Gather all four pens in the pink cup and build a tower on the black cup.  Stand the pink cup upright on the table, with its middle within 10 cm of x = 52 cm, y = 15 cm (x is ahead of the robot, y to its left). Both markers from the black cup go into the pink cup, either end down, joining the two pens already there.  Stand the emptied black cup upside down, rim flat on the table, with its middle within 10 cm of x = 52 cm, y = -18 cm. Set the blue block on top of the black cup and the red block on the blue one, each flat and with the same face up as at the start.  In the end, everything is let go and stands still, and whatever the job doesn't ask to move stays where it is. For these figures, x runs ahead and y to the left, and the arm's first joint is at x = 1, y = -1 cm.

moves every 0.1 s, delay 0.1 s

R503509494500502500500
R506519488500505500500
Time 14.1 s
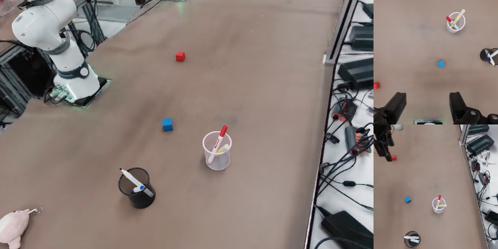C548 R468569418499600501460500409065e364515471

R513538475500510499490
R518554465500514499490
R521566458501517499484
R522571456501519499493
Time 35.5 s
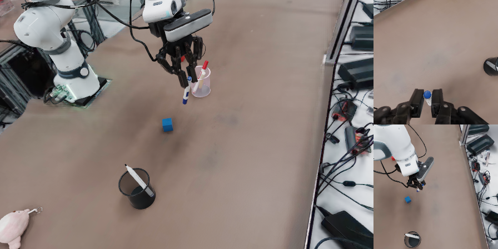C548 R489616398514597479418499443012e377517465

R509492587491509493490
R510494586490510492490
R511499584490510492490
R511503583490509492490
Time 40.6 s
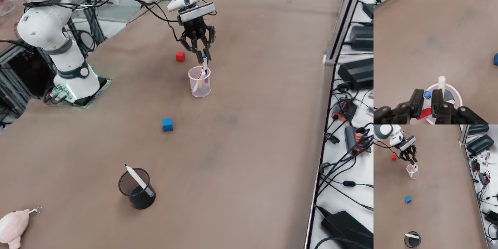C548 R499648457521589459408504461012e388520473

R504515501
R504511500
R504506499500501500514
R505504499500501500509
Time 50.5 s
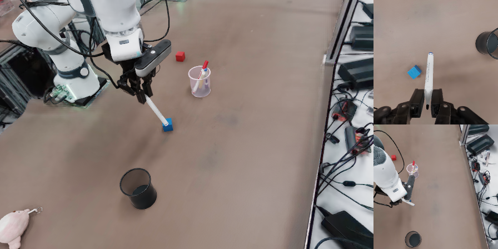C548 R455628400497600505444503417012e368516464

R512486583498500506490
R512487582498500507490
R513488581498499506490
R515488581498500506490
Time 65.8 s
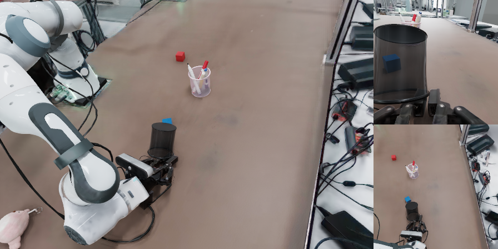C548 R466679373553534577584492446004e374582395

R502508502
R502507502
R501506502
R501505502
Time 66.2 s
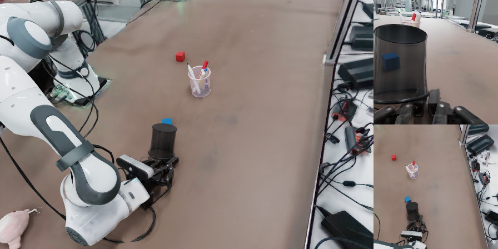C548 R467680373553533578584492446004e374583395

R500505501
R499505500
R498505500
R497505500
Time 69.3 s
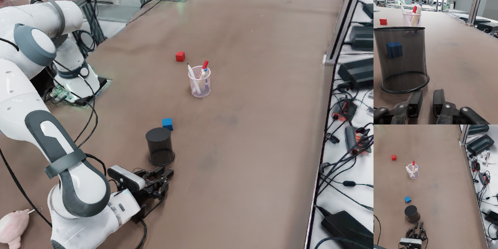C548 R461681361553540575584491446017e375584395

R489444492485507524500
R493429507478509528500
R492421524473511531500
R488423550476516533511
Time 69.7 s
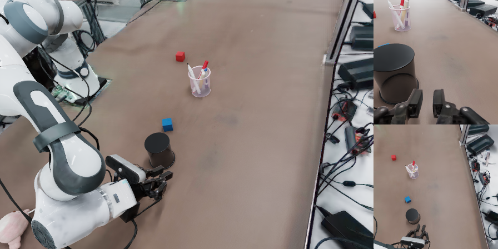C548 R465665354551561561579495439017e376564404

R480431569480521534511
R473450583484527534523
R470468587485531533514
R470491587485533532524
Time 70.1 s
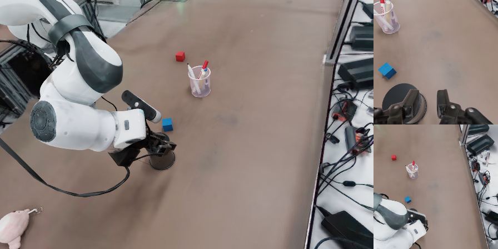C548 R468645371539584539565504424037e378533429

R471508584484533532515
R472529579484533531516
R476541573484531529507
R478535552488523520500
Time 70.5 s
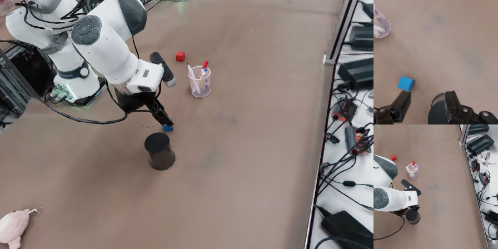C548 R465650394519597516537508407056e379521451

R481538541490519516500
R481540532490518514500
R483538525491516513500
R489536525493514510500
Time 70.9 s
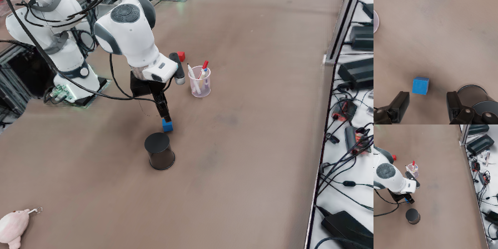C548 R462661405505600504519503402056e381520454

R492525517496509506500
R492515507497506503500
R490507500498504501500
R490502497497503501500
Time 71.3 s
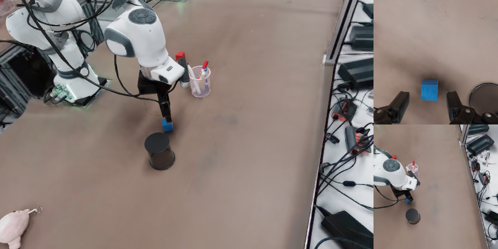C548 R463667410500600503514502401056e384521452

R491501498497503501500
R491501500497502501500
R492501501
R492500501
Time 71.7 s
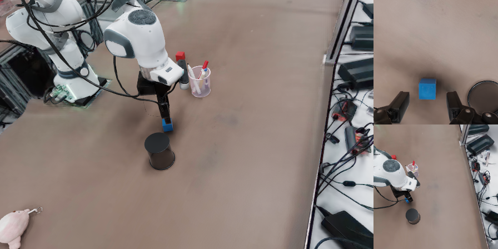C548 R462668409500600501512501401056e384521452

R494499501
R496497500
R497496499
R498495499
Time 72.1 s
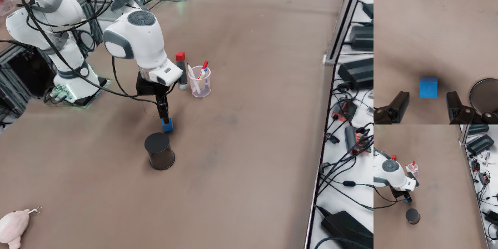C548 R461668410500600500512500401056e384521453

R498496499
R499498500
hold
hold
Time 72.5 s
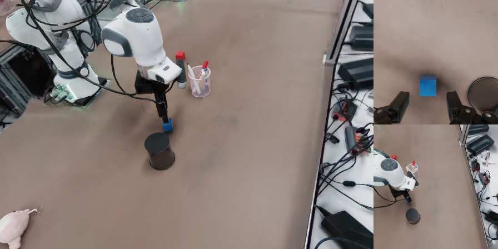C548 R460667410500600499512499401056e383521454

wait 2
R499509502501501500500
R497517503501503500500
R498526503
R501533502
R504537501
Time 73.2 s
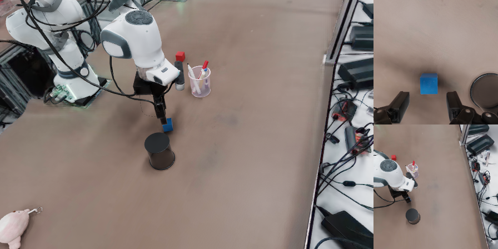C548 R458670410499600499510499400056e384522452

R507538501
R508534502
R508530502
R509521501
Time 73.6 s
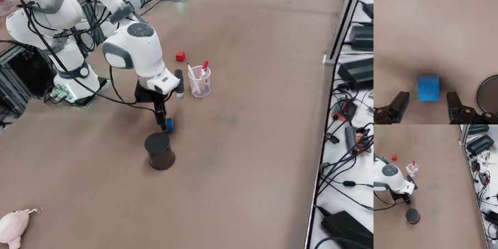C548 R457679411499600499509500400056e387524447

R509514499
R509509498
R510506497
R510506498
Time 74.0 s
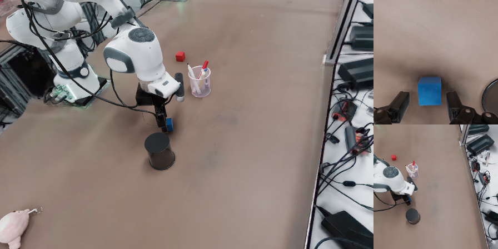C548 R457681411499600500509500400056e388525446

R510506498
R509506498501500499460
R507505498501500500460
R504504499501500500460
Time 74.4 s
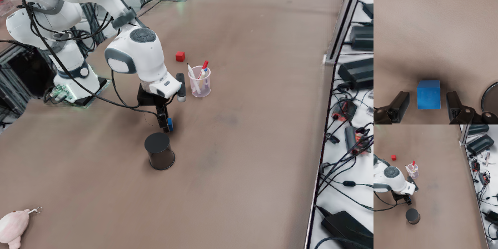C548 R459682411500600500509500400044e389526445

R502502499500500500460
R500501500500500500465
R500501500500500500465
R499487499500500500465
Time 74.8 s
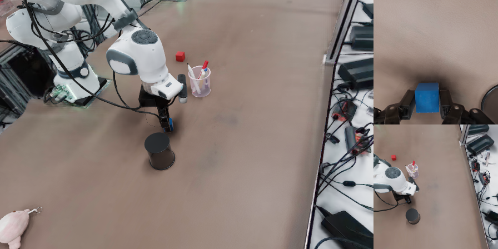C548 R459682410500600500509500400036e390526444

R499474497
R498450486
R494428477
R489411466
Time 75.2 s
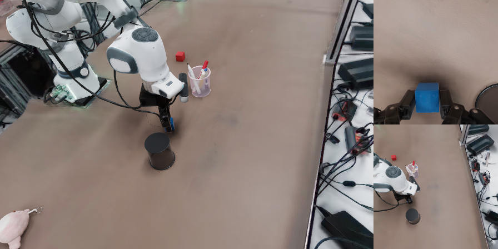C548 R461676406500600500508500400036e387525447

R485405459
R483417450
R483433443
R486467445503498500490
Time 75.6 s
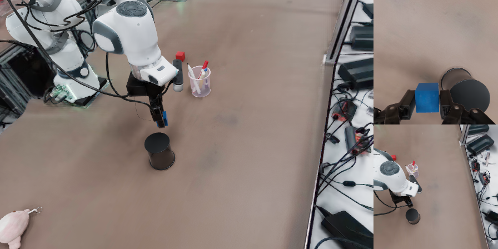C548 R458651389499600496508496400035e380520453

R489496449505498499490
R495517469505498499490
R499529485505498499490
R503526496504498499490
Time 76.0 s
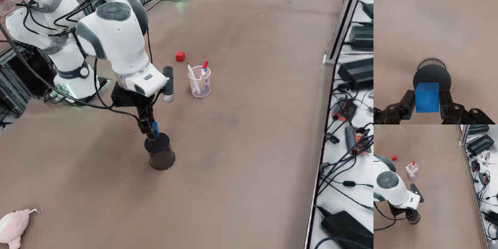C548 R455652375499600498507498400035e380522448

R504518500502497499490
R502506501501497500490
R500498500
R500495501
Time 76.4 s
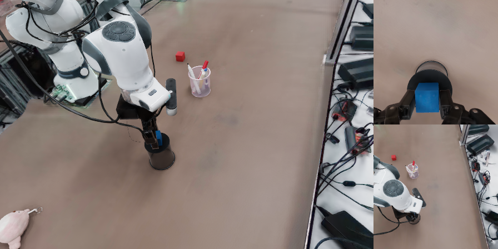C548 R456658375500600500508500400036e383524444

R500495502
R500496502
R500496502
R500496502
R499496502
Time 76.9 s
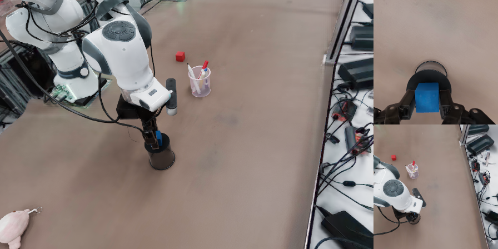C548 R456657375500600500509500400036e383524444

R499496503
R499497503
R498497503
R498497502
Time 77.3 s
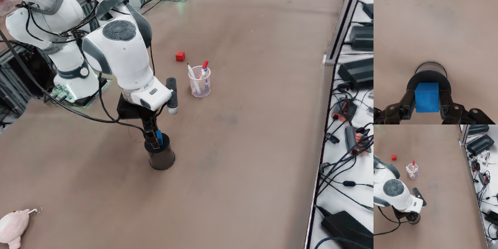C548 R456657375500600500510500401035e383524444

R497497501
R498497501
R498498501
R498498501
